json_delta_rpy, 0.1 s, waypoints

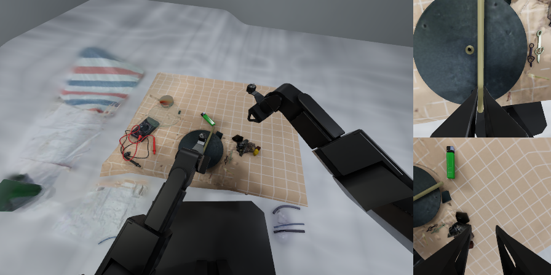R 600 -184 114, 27 22 -94, 64 -77 0, 45. L 420 56 36, 30 -12 -95, -36 -93 0, 9. Base. Camera 215 26 592, 50 -1 -86, -1 -100 0

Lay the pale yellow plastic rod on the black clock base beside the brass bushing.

{"right": {"position": {"x": 0.1, "y": -0.6, "z": 0.0}, "rotation": {"roll": 0.4, "pitch": 0.5, "yaw": 0.0}, "grip": 0.46}, "left": {"position": {"x": 0.0, "y": -0.1, "z": 0.7}, "rotation": {"roll": -0.4, "pitch": -0.3, "yaw": 0.3}, "grip": 0.36}, "base": {"forward": 0.0, "left": -0.1, "turn_left": 0.0}}
